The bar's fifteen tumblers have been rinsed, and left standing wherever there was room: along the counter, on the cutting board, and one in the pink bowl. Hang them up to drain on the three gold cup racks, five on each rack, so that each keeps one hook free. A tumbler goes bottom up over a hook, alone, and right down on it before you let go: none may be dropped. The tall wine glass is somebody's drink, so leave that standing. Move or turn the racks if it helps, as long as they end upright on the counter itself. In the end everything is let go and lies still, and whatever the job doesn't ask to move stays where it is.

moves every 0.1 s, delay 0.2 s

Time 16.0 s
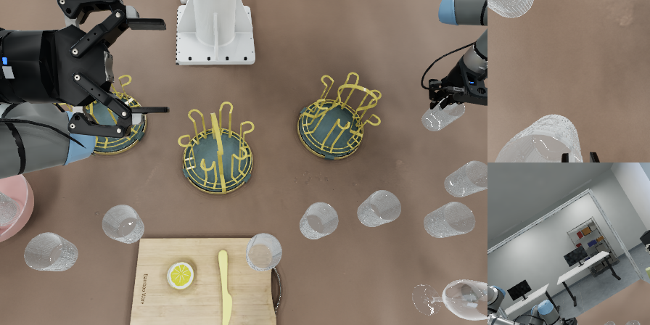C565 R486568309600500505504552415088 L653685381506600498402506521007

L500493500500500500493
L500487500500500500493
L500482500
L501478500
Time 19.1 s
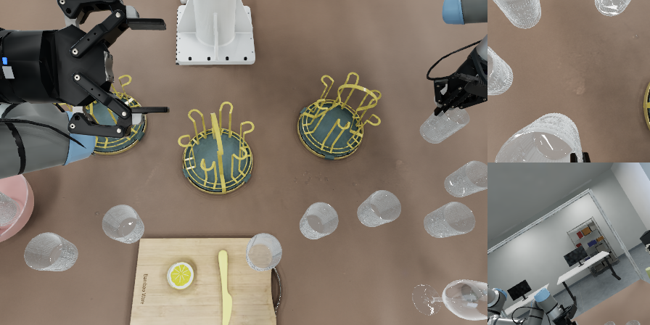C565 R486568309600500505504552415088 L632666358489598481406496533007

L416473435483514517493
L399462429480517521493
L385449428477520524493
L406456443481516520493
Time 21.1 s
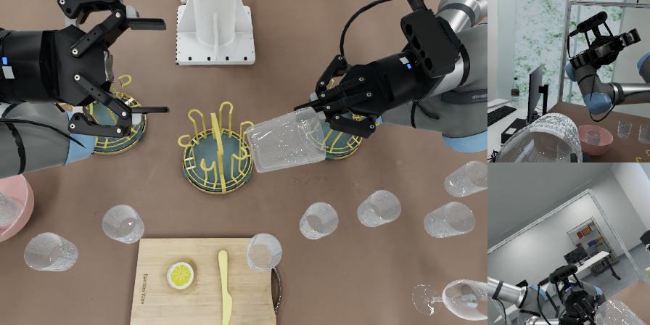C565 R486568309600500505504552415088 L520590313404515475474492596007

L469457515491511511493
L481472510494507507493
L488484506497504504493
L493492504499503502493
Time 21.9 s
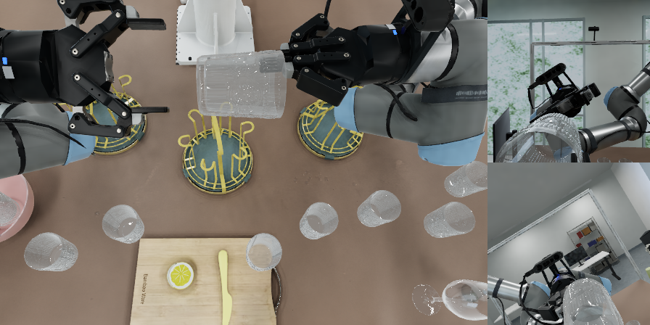C565 R486568309600500505504552415088 L508575318401500488488500599007

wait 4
R504504500
R508509500
R512513500
R516517501
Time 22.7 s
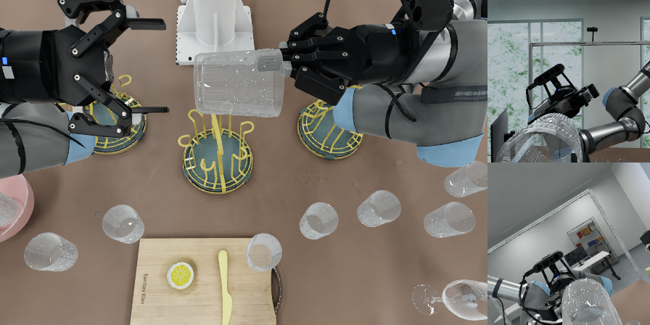C565 R486569308600500505504552415088 L508575318401500489489500599007

R517517502
R516516502
R518512502
R520508502
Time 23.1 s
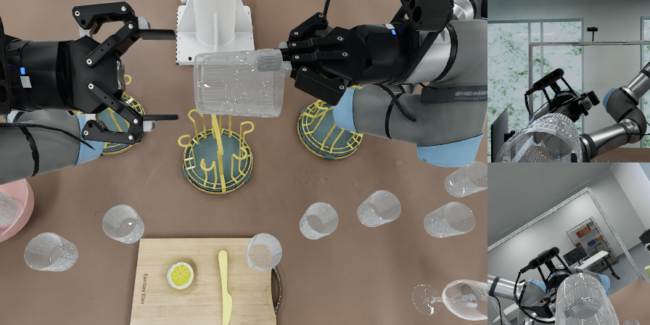C565 R489573308600500505504552415088 L508575318401500489489500599007

R520504502
R519502501
R516501501500499500460
R514500501500499500460
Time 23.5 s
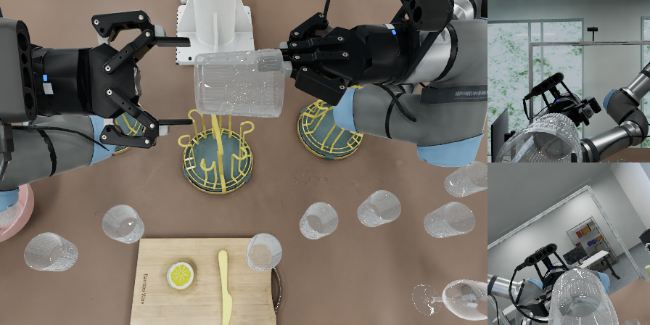C565 R493575309600500505504552415088 L508575318401500489489500599007

R511500501500500500460
R509500502
R507500502500500500460
R506500502500500500460
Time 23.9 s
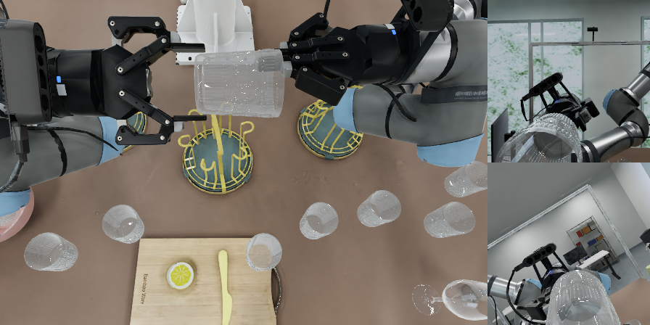C565 R495575309600500505504552415067 L508575318401500489489500599007

R505499502500499500460 L499499500500500500537
R504498502500499500460 L499498500500500500537
R504498503 L499498500500500500537
R504497503 L499497500500500500537
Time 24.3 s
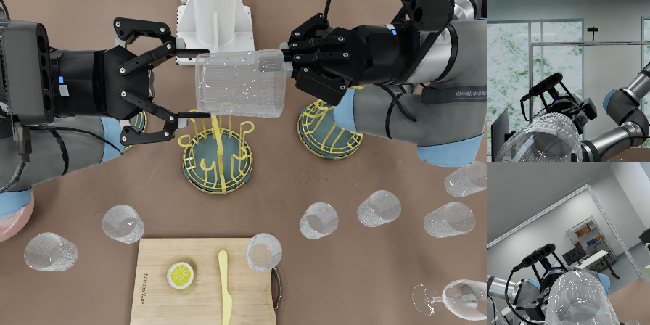C565 R496575308600500505504552415067 L509575318401500489489500599007

R496497501 L499497500500500500524
R490497501 L499497500500500500509
R485497500 L500497500
R481497499 L500497500
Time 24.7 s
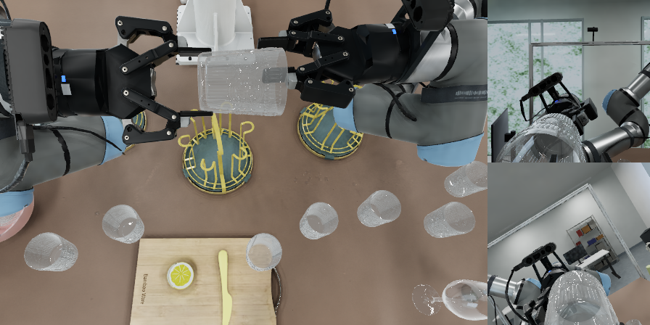C565 R496575309600501505504552415067 L508574318401500489489499599044

R480498499 L500497499
R481498499 L500498499
R484497499500503505490 L500497499492500499506
R487496499500505510490 L500496500484501499506
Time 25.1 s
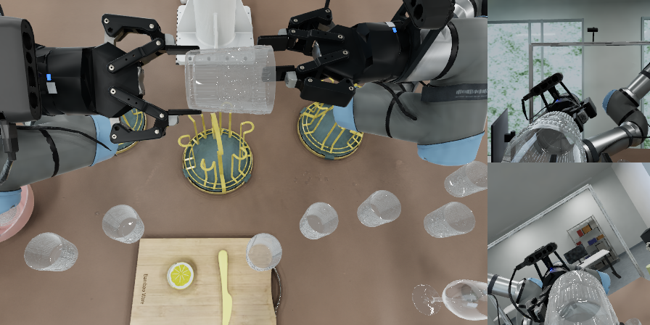C565 R491574309600501505504552415067 L508574318401500489489500599044

R489495499500507515490 L500496500477501498513
R490495499499509519490 L500495500472502498513
R491494499499509520490 L501496500469502498514
R491494499499510521490 L501495500468502498513
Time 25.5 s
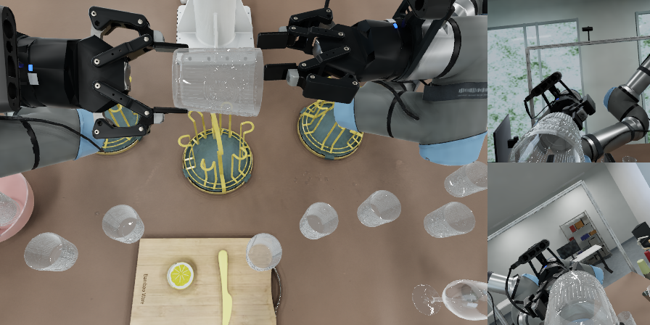C565 R489573308600509501496552415067 L508573318401500489489513599050

R490494499499510522490 L501495500468502498513
R490494500499510522490 L500495500468502498512
R490494500499510522490 L500495500468502498513
R490494500499510522490 L500495500467502497512
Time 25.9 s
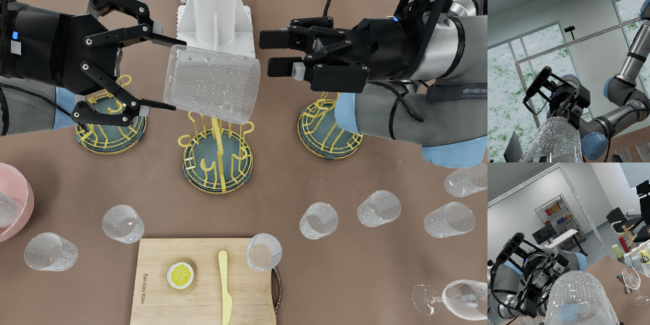C565 R487572308596527493480549415067 L508571318400499491492539592063

R490494500499510522490 L500495500467502497513
R490494500499510522490 L501495500467502497513
R490494500499509522490 L501496500467502498513
R490494500499509522490 L501496500468502498512
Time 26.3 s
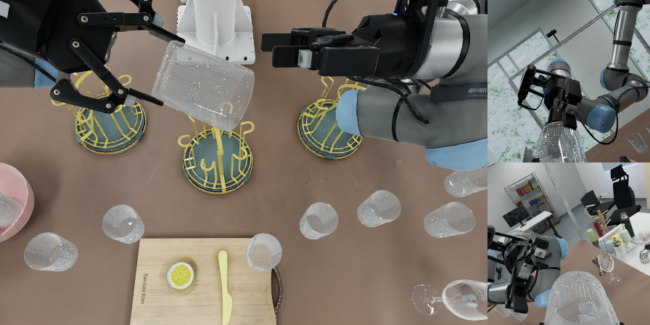C565 R485570308587546483462542417067 L508569318400500493495565576078

R492496500499507517490 L500497500476501498507
R494497500500505511490 L500498500483501499506
R497497501500503506490 L500500500491500499500
R498497501500501503490 L500500500495500500500
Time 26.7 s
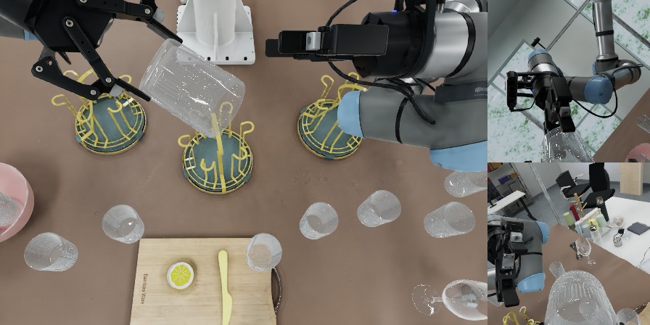C565 R483570308578558478452535420067 L508568318400500495497579561088

R500497500
R500497500
R501498500
R501498500
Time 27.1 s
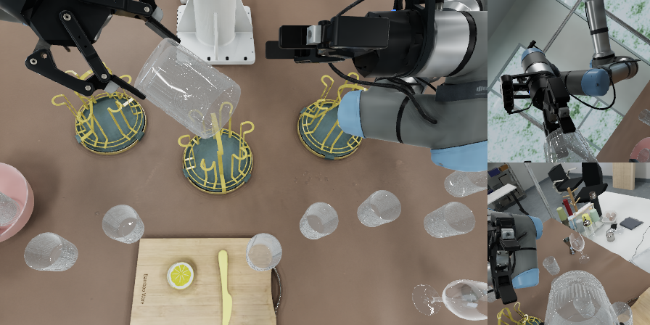C565 R482570308577560477450534421067 L508568318400500495497582557088

hold
hold
hold
L500502500
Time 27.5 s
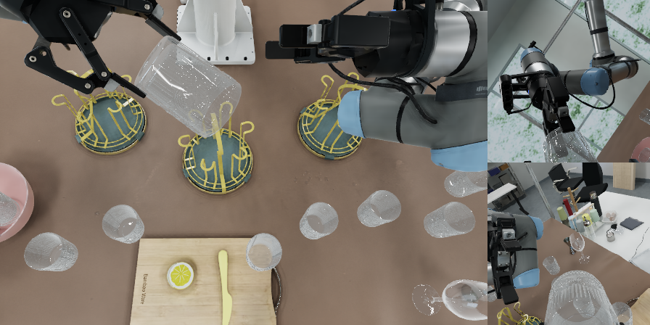C565 R482569308577560477450534420067 L508568318400500495497582557088

hold
hold
hold
hold
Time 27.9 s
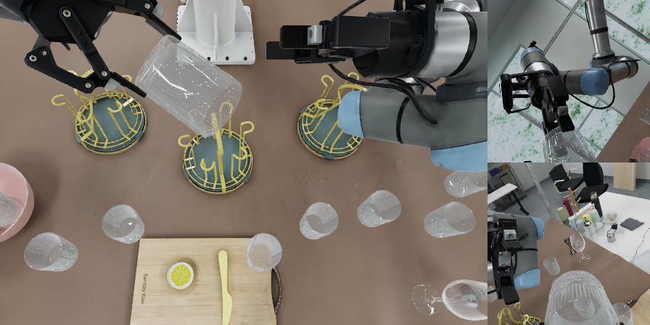C565 R482569308577560478450534420067 L508568318400500495497582557088

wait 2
R499503502
R498509506503503501490
R496520512506505503490
R494532522511508505490
R490545531515511507490
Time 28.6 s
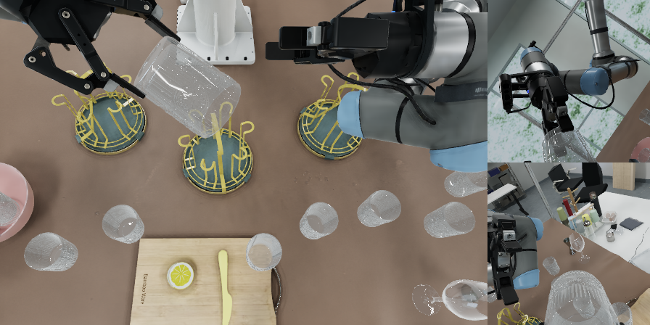C565 R482570308576561477449535421067 L508568318400500495497582557088

R484557541519514509490
R477566552522517512490
R469574563524519515490
R461579573525521518490
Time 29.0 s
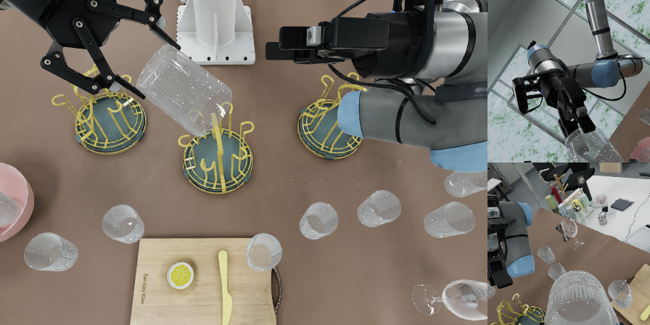C565 R479581315570568478439541432067 L508568318400500495497582557088

R451581582526521520490
R441580590526522523490
R452560572520516518490
R444556576519516519490
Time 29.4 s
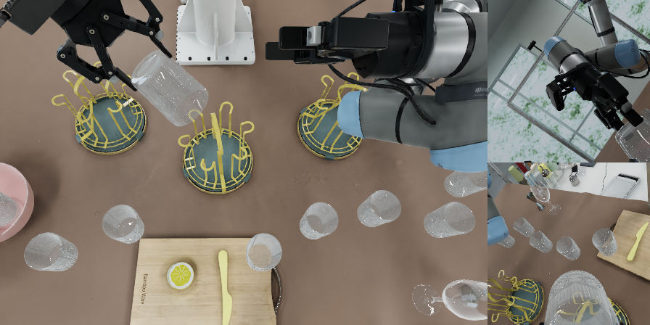C565 R467602335553583484421542456067 L508568318400500495497582557088

R437551581519516521490
R426550589519517524490
R417546594519517526490
R434533574514513521490
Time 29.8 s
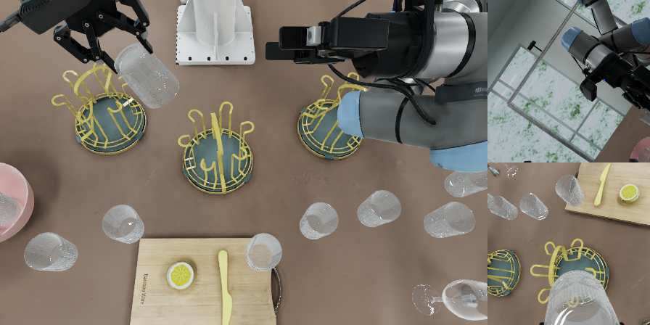C565 R452616354536593492409532474067 L508568318400500495497582557088

R432527572513511520490
R432521568512510520490
R430517567511510520490
R433512563510509519490
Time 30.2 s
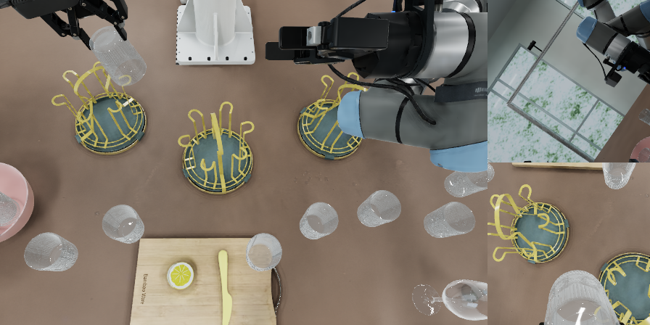C565 R437623370520598499403520486067 L508568318400500495497582557088

R442508553508507517490
R456504540506505513490
R471502526504503508490
R483501516503501505490
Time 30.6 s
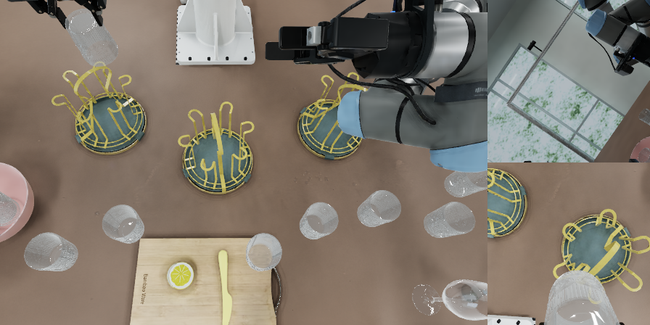C565 R422626384505600506400505494067 L508568318400500495497582557088

R491501509
R496500505
R498500503
R499500502
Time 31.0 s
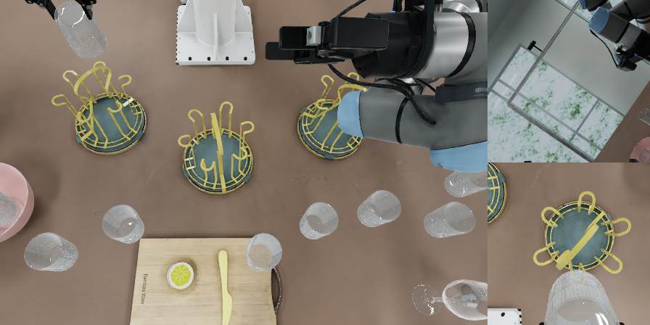C565 R418626387501600508400501495067 L508568318400500495497582557088

hold
hold
hold
hold
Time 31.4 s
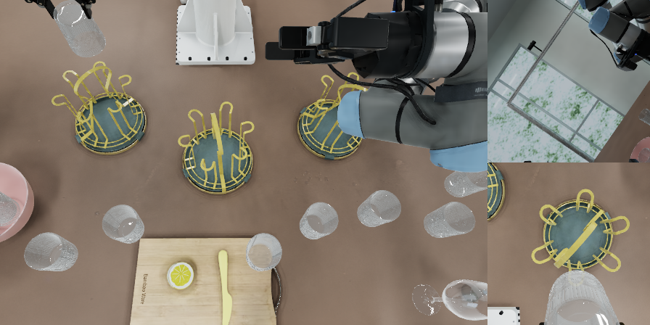C565 R418626388500600509400501495067 L508568318400500495497582557088

hold
R500506500500501500490
R501512501
R501517502500502500490
R501522503500503501490
R500518502
R500519502
R500520501
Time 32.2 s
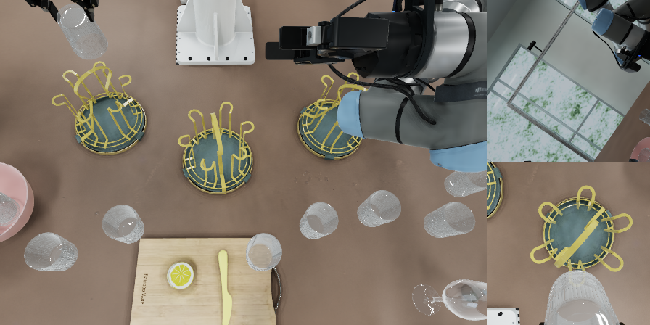C565 R418630389500600509400501496067 L508568318400500495497582557088

R500522500
R500524499
R500525499
R500525499
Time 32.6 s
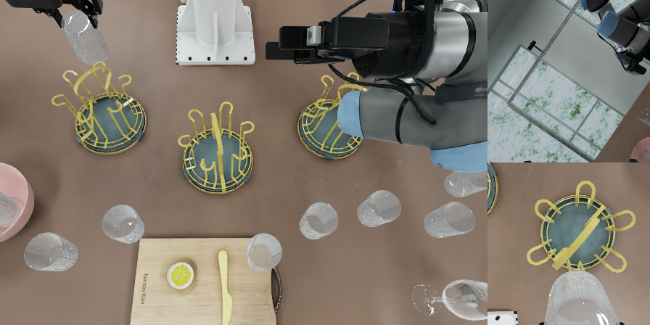C565 R418635389500600509400500497067 L508568318400500495497582557088

R500525499
R500519499
R499520499
R499520500
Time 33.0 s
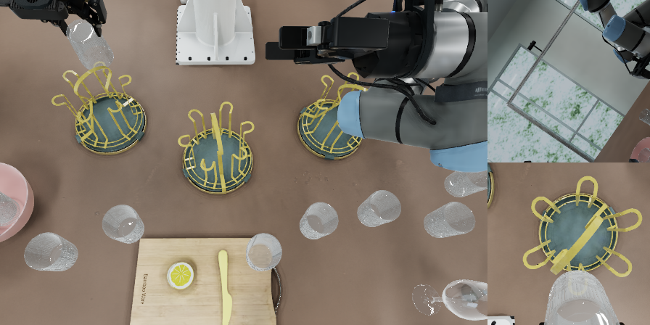C565 R418640389500600509400500497067 L508568318400500495497582557088

R499522500
R500524500
R500525499
R500525499
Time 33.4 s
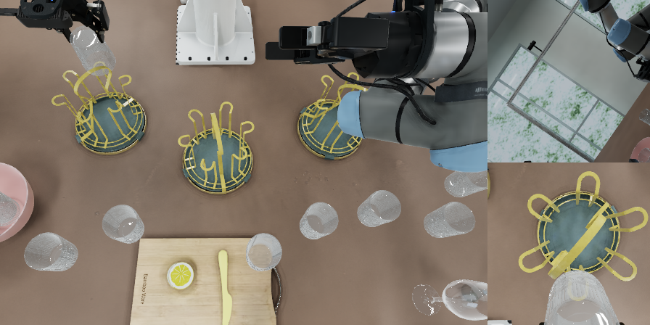C565 R418646389500600509400500497067 L508568318400500495497582557088

R500525499
R500520499
R499520499
R499521499
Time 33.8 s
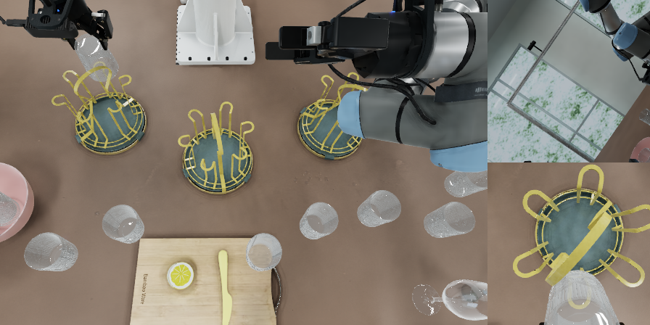C565 R418651389500600509400500497067 L508568318400500495497582557088

R499522499
R499524499
R500525500
R500525500
